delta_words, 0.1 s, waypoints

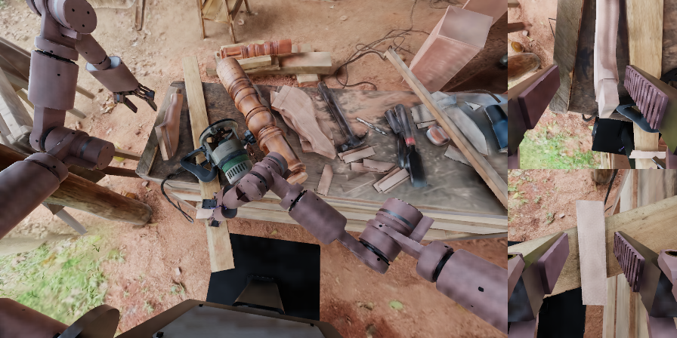R -187 686 136, -49 87 2, 5 0 100, 42. L -403 537 457, -1 100 7, 100 0 5, 61. Camera 740, -6 92 39, 100 7 0

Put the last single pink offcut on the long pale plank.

R right 16 up 14 away 2 tipaway 1 ccw 2 open 2 L away 1 tipaway 0 open 1
